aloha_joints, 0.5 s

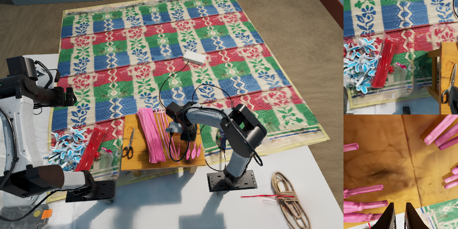R joints 42 98 58 -54 9 -33, 217 -149 303, 7 -16 -99, 96 -24 11, 12. L joints 12 78 97 -83 6 11, 279 355 573, 46 0 -89, 1 -100 0, 98. Camera -174 -44 1186, 51 -2 -86, -7 -100 -1
[0.217, 1.356, 1.701, -1.449, 0.098, 0.184, 1.00, 0.738, 1.703, 1.013, -0.935, 0.166, -0.569, 0.12]

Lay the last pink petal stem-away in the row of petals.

[0.217, 1.356, 1.701, -1.449, 0.098, 0.184, 1.00, 0.695, 1.918, 1.276, -1.098, 0.052, -0.068, 0.12]
